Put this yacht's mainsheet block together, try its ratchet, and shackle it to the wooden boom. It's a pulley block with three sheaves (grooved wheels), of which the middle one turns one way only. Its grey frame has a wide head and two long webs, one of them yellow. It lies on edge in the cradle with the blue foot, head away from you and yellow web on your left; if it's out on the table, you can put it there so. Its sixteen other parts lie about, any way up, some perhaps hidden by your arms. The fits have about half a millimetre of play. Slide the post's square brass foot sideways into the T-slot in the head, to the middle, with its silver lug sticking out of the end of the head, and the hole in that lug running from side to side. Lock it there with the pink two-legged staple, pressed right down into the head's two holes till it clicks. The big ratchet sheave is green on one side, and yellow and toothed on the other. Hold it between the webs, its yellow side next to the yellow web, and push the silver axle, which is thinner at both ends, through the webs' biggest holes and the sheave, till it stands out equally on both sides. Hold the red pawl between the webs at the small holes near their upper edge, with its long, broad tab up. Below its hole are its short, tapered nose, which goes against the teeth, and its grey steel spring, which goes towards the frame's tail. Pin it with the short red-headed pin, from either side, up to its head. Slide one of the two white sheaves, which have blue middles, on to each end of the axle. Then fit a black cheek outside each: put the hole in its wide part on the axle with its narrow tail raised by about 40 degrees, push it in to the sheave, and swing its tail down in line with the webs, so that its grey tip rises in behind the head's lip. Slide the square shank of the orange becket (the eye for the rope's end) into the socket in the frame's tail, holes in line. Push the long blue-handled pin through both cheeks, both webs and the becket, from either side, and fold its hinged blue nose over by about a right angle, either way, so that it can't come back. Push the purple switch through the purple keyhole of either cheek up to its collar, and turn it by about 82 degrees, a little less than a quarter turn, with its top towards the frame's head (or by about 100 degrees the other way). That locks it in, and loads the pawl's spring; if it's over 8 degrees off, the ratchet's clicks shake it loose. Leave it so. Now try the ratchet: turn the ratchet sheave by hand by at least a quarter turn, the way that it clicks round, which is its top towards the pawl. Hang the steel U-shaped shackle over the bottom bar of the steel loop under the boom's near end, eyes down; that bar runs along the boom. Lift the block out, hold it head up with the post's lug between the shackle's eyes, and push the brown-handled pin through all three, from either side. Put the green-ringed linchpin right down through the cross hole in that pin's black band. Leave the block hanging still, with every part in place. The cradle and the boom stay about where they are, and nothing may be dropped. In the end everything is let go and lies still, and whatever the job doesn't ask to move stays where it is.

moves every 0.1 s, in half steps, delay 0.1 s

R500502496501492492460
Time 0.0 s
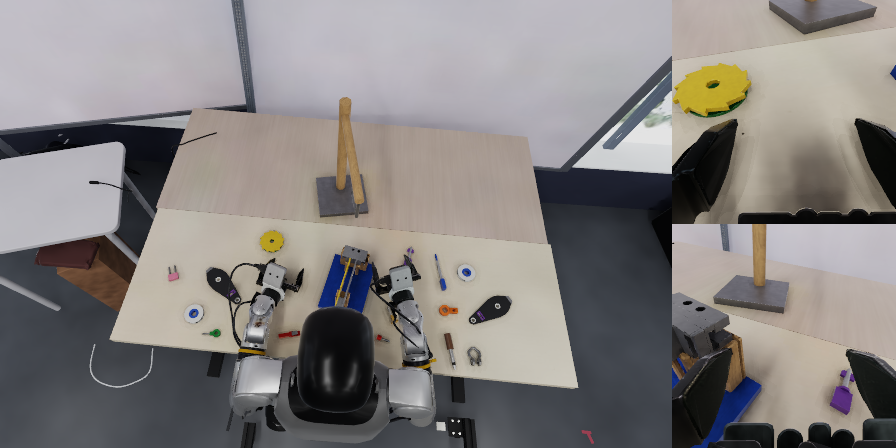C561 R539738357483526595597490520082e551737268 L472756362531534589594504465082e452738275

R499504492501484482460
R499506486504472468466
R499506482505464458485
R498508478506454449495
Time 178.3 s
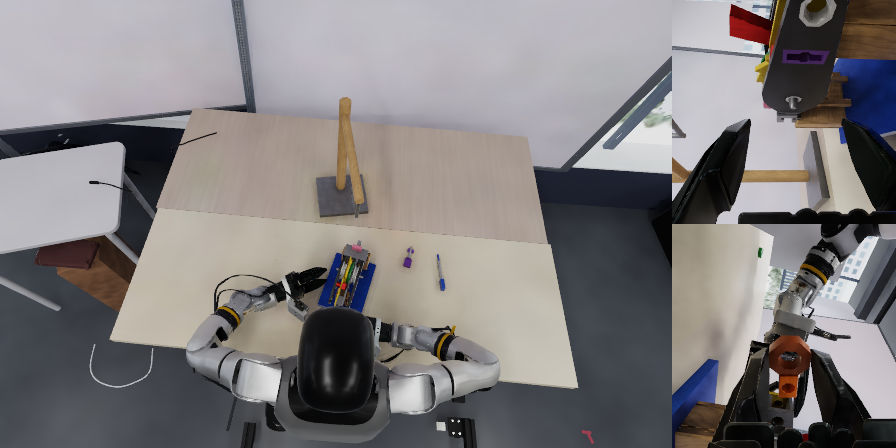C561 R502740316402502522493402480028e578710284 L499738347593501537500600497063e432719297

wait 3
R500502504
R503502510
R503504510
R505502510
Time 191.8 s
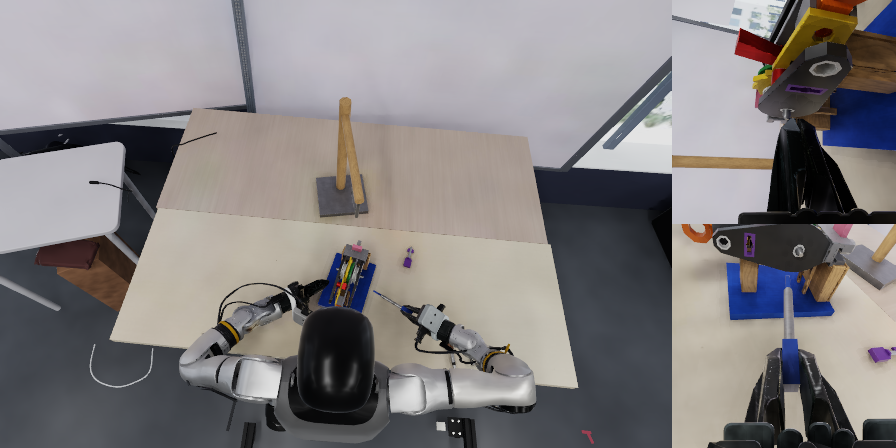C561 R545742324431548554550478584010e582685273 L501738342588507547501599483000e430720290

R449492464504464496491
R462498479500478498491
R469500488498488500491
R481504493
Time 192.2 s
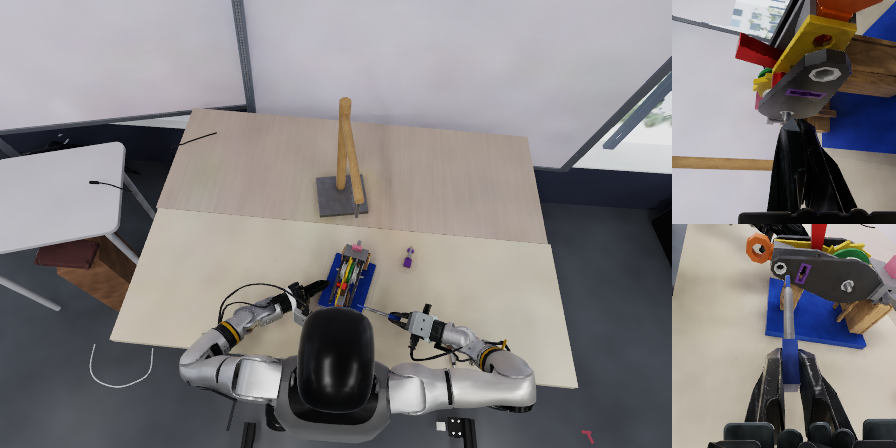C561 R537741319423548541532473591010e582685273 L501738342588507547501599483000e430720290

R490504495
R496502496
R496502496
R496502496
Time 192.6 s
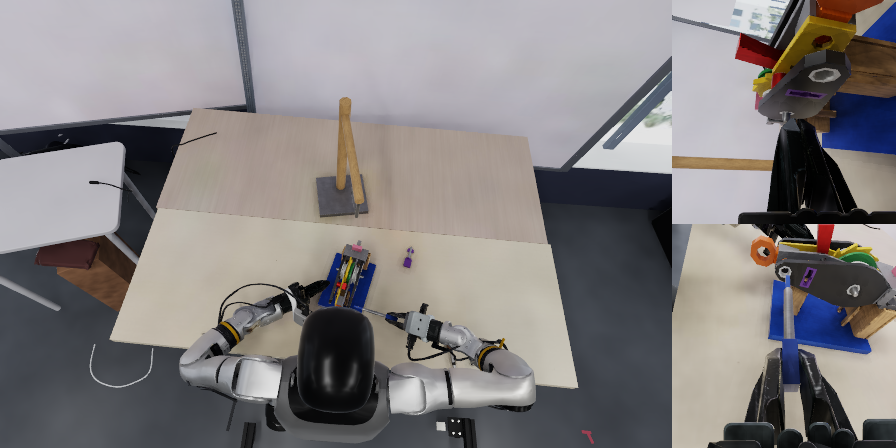C561 R536741319422549540531474591010e582685273 L501738342588507547501598483000e430720290

R496502496
R498502496
hold
hold
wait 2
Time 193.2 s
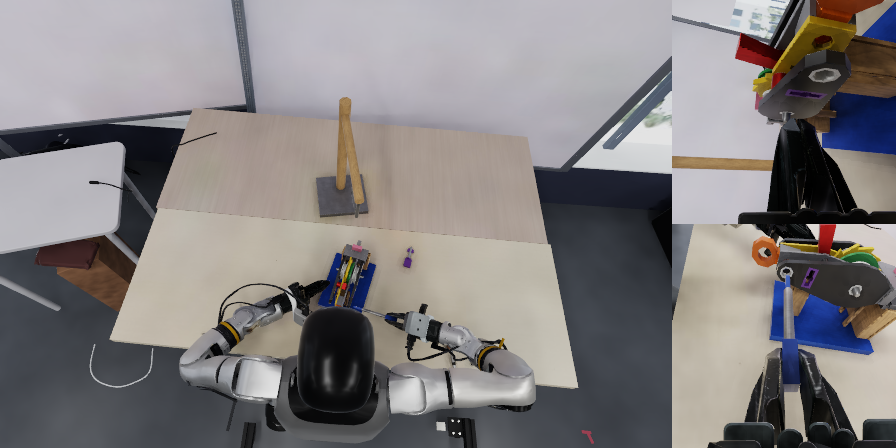C561 R535741319422548540531475592010e582685273 L501738342588507547501598483000e430720290

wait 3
R498500500502502500491
R494502498
R494502498
R496504500
hold
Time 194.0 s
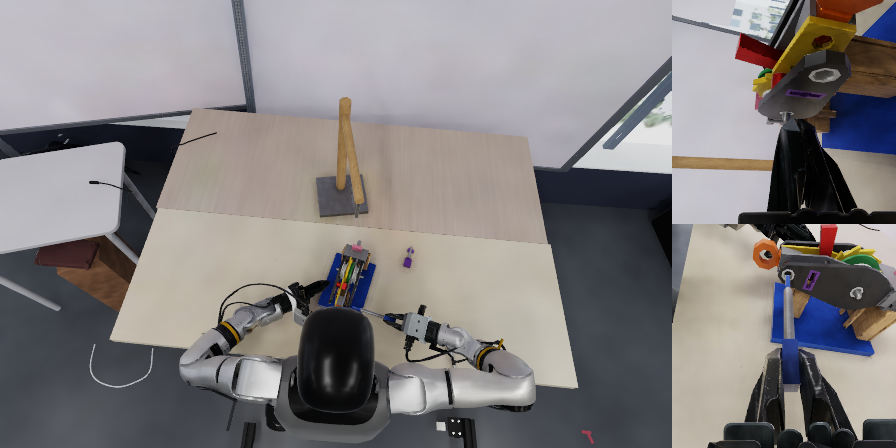C561 R534741318422548541532474591010e582685273 L501738342588507547501598483000e430720290

hold
hold
hold
hold
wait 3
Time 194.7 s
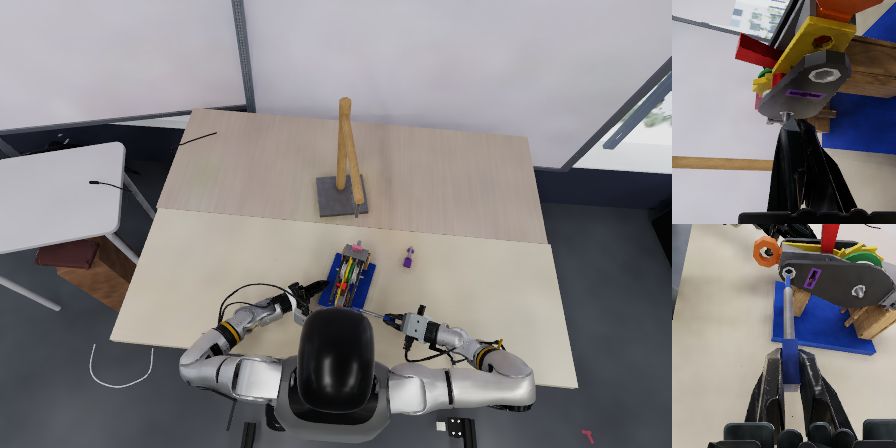C561 R534741318422548541532474591010e582685274 L501738342588507547501598483000e430720290

hold
R500498502
R498498502
R496500502
R494500502
R494500504
R494500504
R492500505
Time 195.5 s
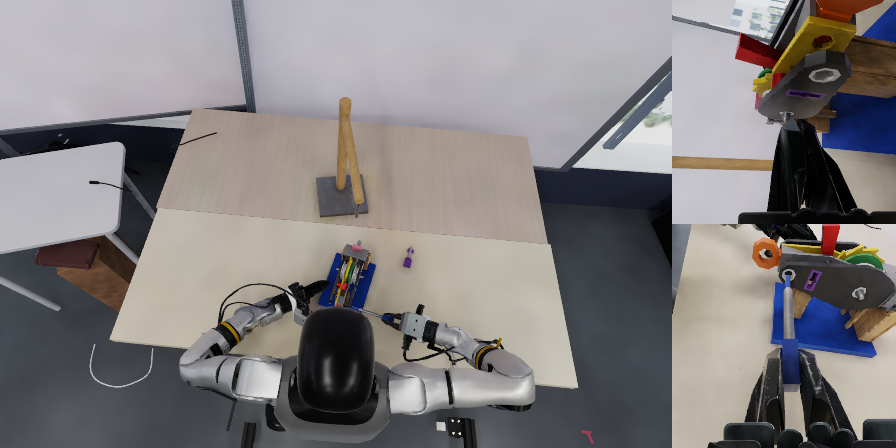C561 R533741319422548540531474591010e582686274 L501738342588507547501598483000e430720290

R492498503
R492498503
R496500502
hold
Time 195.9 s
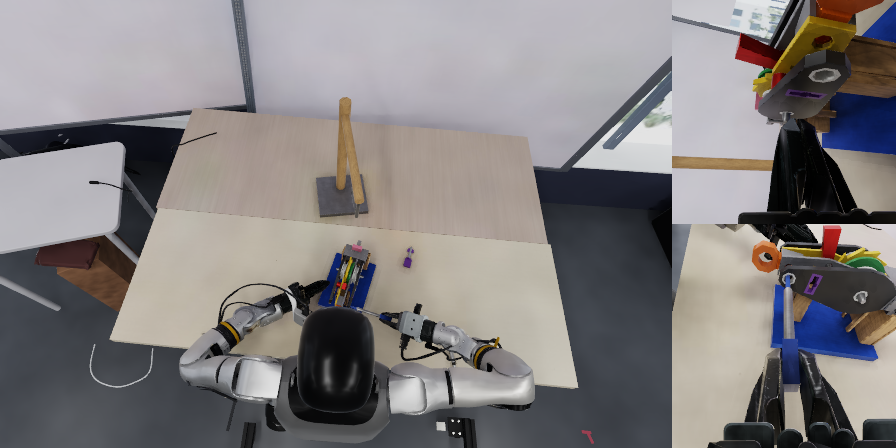C561 R532741319422548540532474591010e582686274 L501738342588507547501598483000e430720290

hold
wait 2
R494500502
R488500505
R486498505
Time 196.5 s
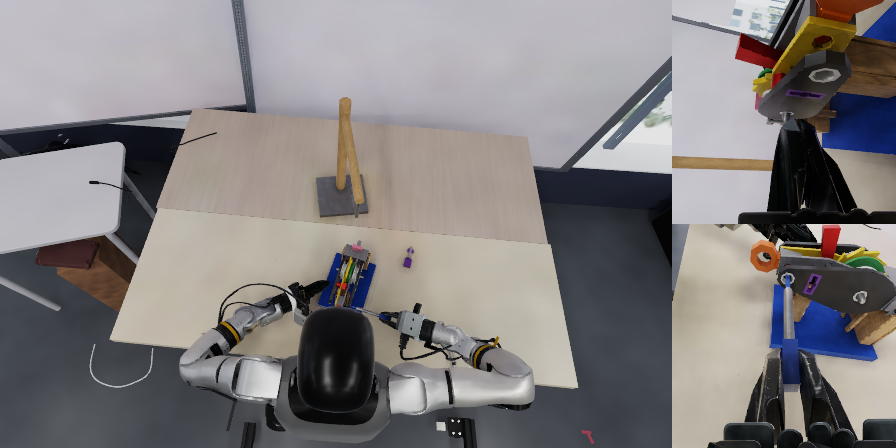C561 R531742320422548541532474591010e582686274 L501738342588507547501598483000e430720290

R488498503
R490498503
R490498503
R492498503
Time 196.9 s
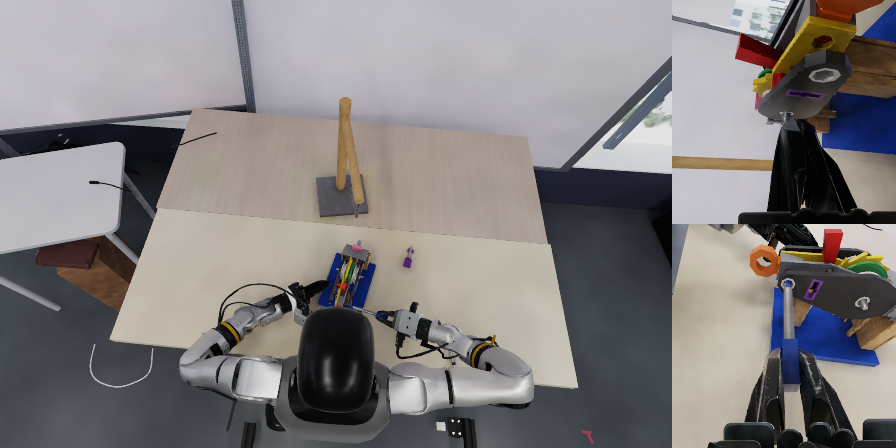C561 R530741320423549541531474591010e582687275 L501738342588507547501598483000e430720290

R492498503
R490500503
R488498505
R492498503
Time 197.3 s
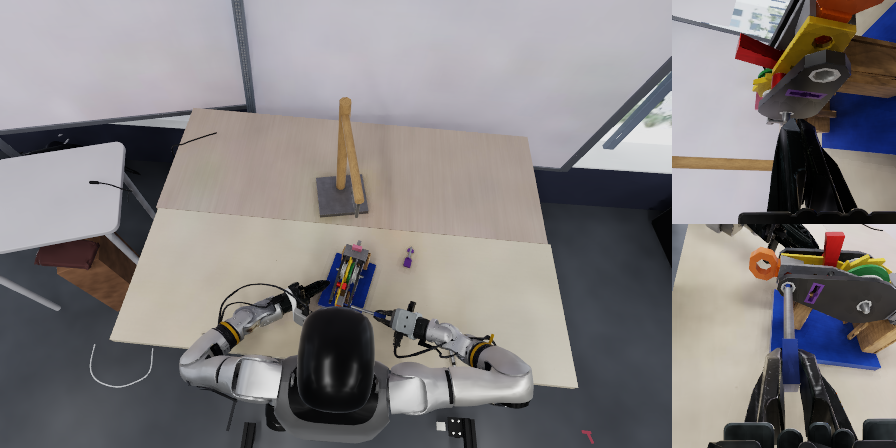C561 R528741321423549541531474591010e582687275 L501738342588507547501598483000e430720290

R496498500
hold
hold
R490500503 L506500500
R482500505 L512500497
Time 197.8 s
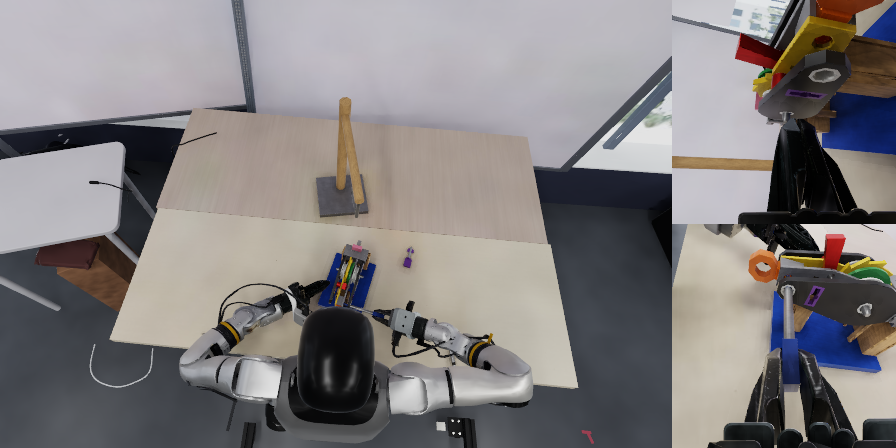C561 R527741321423548541531474591010e582687275 L501738342588507547501598483000e430720290

R478500508 L514500495
R478498508 L514500495
R486498505 L508500495
R488498505 L504500498
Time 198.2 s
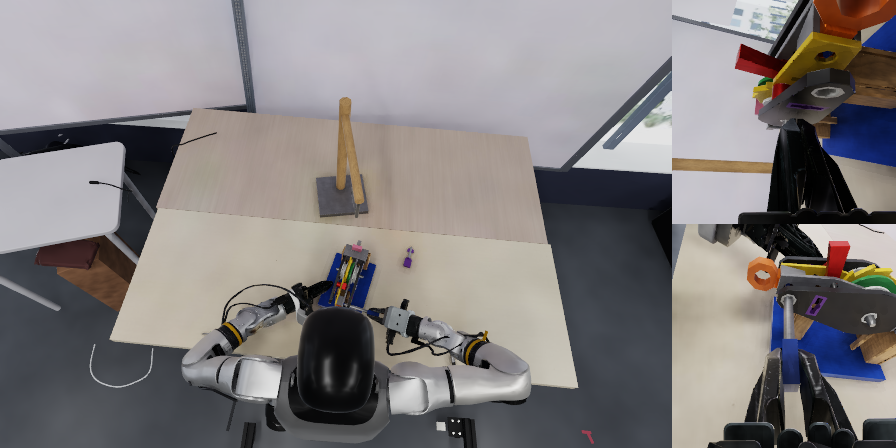C561 R524741322422548541531474591010e582689277 L503738341588507547502598482000e431721290

R488500505
R488500505
R492500503
R492500503
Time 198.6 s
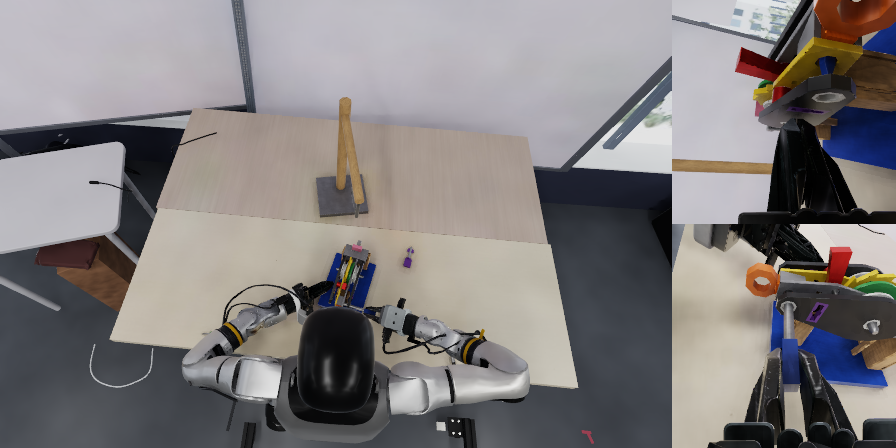C561 R522741323422548541531474591010e582690277 L503738341588507547502598482000e431722290

R492500503
R490500503
R488500503
R492500503
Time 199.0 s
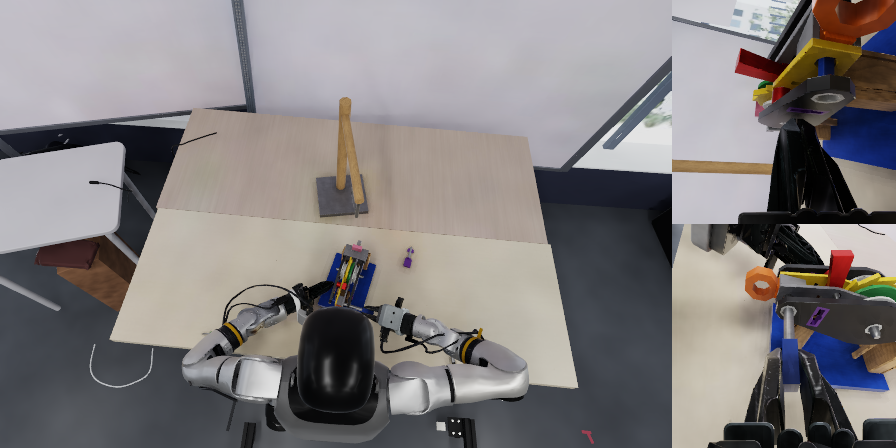C561 R521741323422548541532474591010e582690278 L504738341588507547502598482000e431722290

R496500500
hold
hold
R490500503 L502500504
R482500505 L503500508
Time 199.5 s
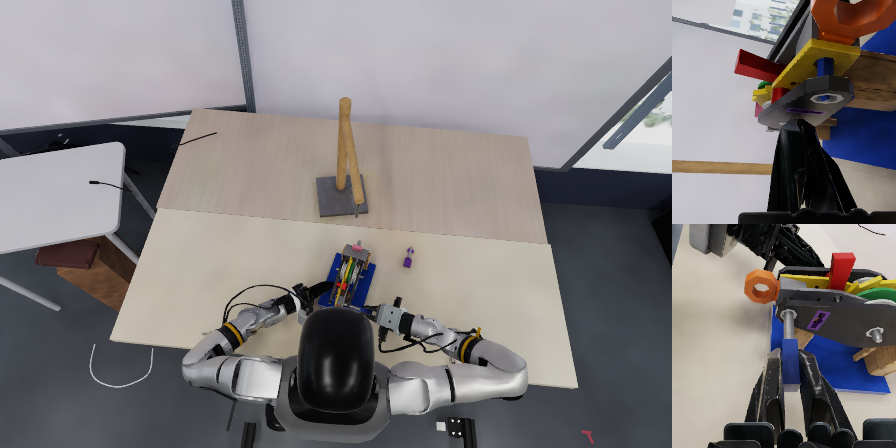C561 R520741324422548541532474591010e582691278 L504738341588507547501598483000e431722290

R480500507 L503500508
R482500505 L500502506
R486500505
R486500505
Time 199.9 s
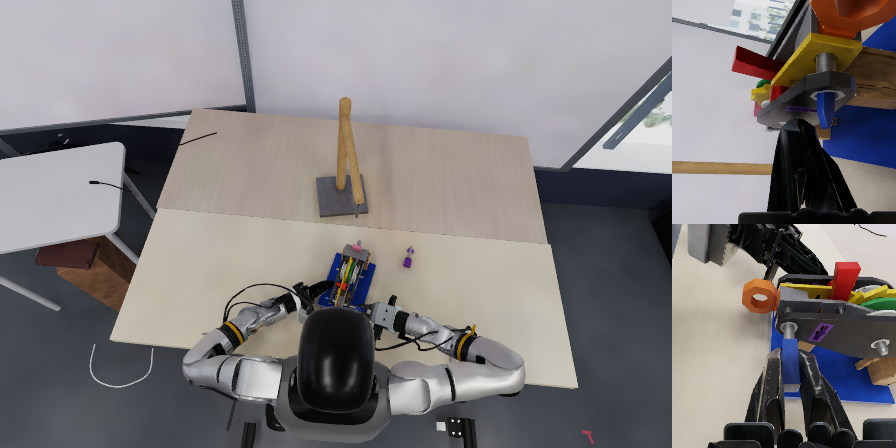C561 R517741325422548541532474591010e582693280 L504738342588508547501599483000e431722290

R486500505
R490500503
R492500503
R490500503
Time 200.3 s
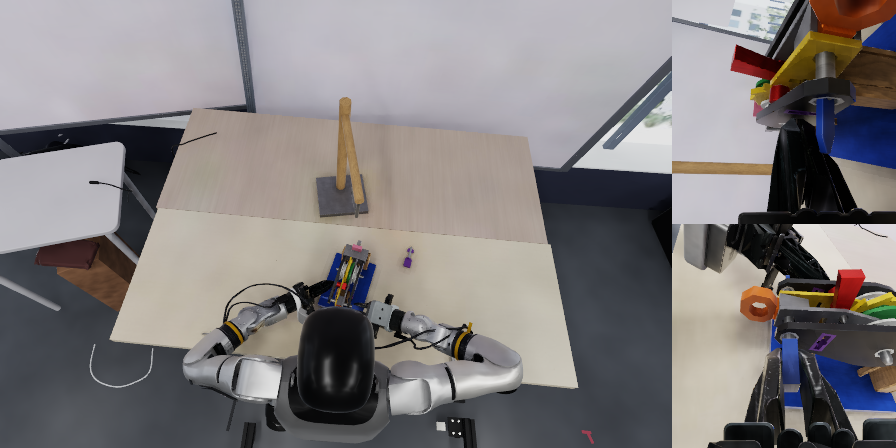C561 R515741325422548541532474591010e582694281 L504738342588507547501598483000e431722290

R492500503
R496500502
hold
hold
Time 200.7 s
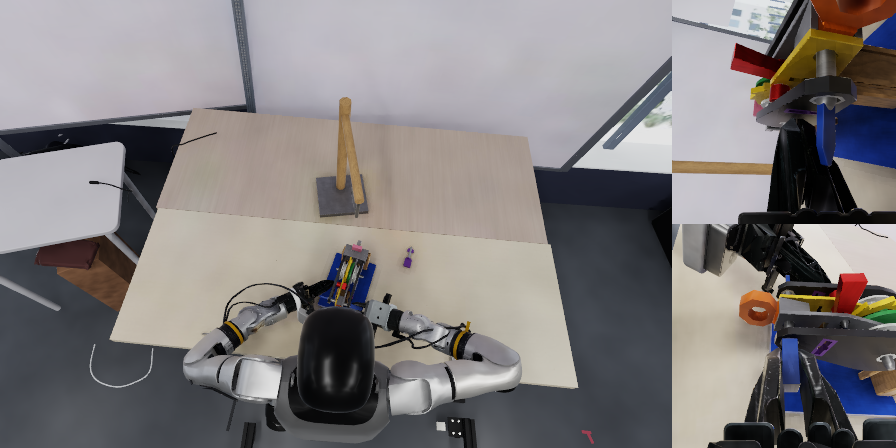C561 R514741326422548541532474591010e582694282 L504738342588507547501598483000e431721290

L492484499
R498500500 L482470499
L474470478
L473482460
L476498446
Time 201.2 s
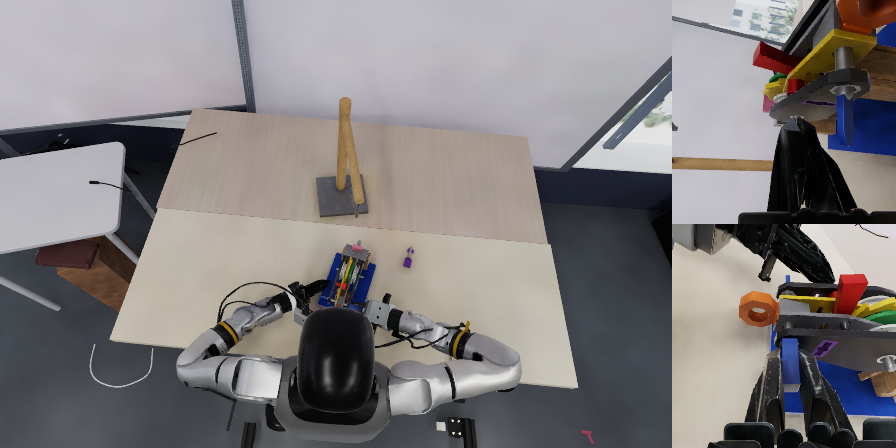C561 R514741326422548541532474591010e582694282 L501735340588508547501598482000e428719288

L478506443
L483514465
L489514489
L494516500
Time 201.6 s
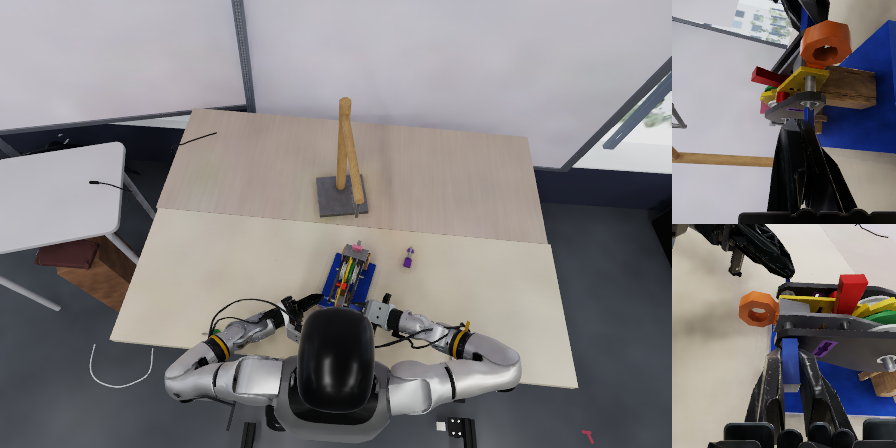C561 R514741326422548541532474591010e582694282 L497736332588506547503598482000e425716282

L496522502
L500522500
L502522500
L504520498
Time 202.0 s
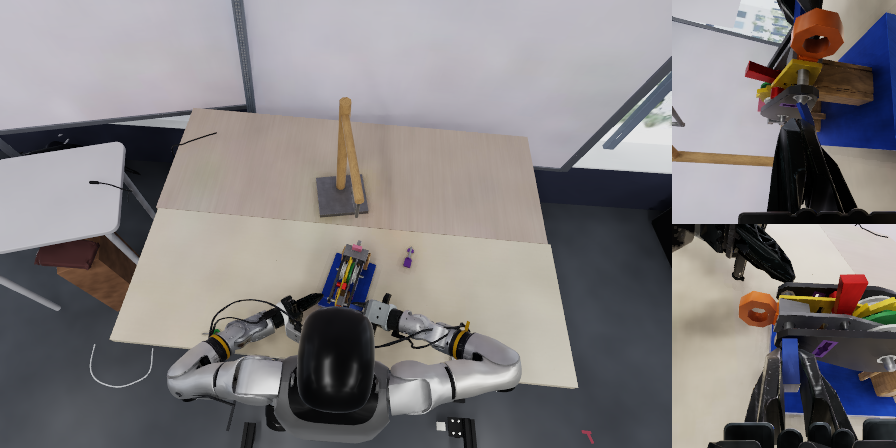C561 R514741326422548541532474591010e582694282 L497738333588505547503598483000e426717283

L506520496
L508518495
L508514495
L506512496
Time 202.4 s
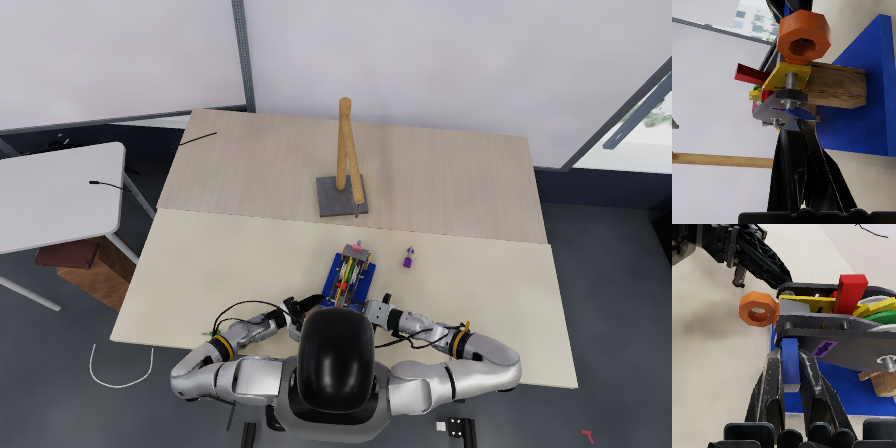C561 R514741326422548541532474591010e582694282 L498740333588505547503598483000e427719283

L504510496
L504508496
L502508496
L494508496
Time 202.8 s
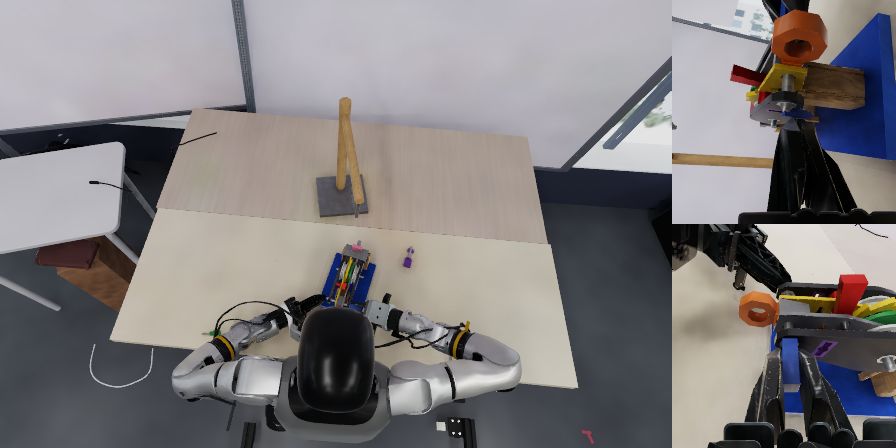C561 R514741326422548541532474591010e582694282 L499741333588506548503598483000e427719283

L486508499
L480506499
L478504500
L478502500
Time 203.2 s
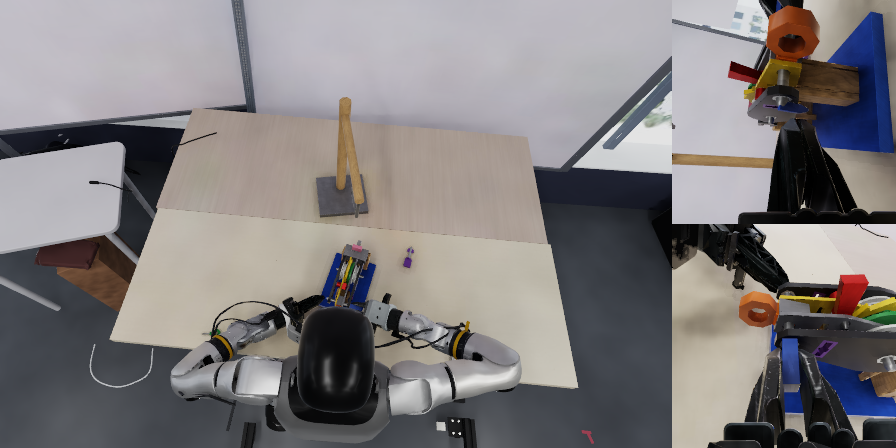C561 R514741326422548541532474591010e582694282 L497741333588506547502599483000e427718283

L480502497
L478504496
L482504497
L488506499
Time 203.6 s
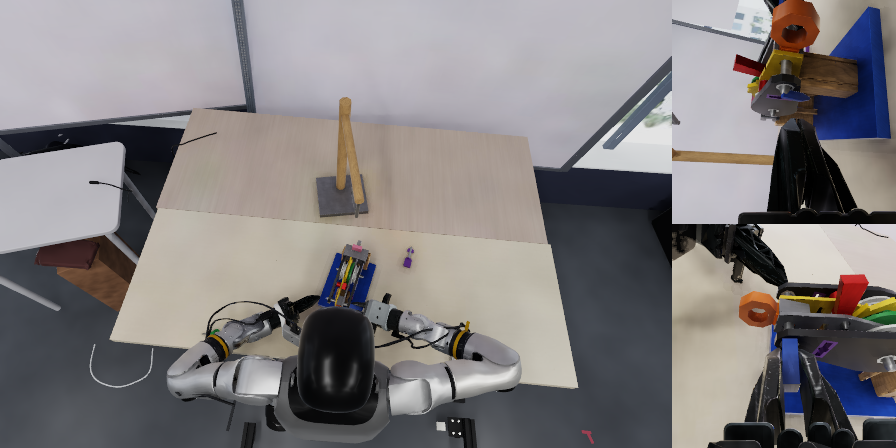C561 R514741326422548541532474591010e582694282 L494741333588506546502599484000e426716283

L492506499
L494506498
L494506498
L494506498
